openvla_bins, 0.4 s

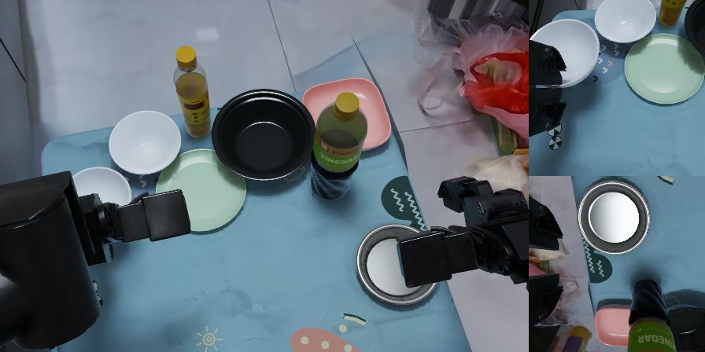R 245 53 847, -9 -4 100, -20 -98 -6, 28. L -220 74 865, -8 8 99, 21 98 -6, 4. Camera 921, 0 -42 -91

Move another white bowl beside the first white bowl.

128 128 128 128 128 128 87 105 94 144 128 128 128 0
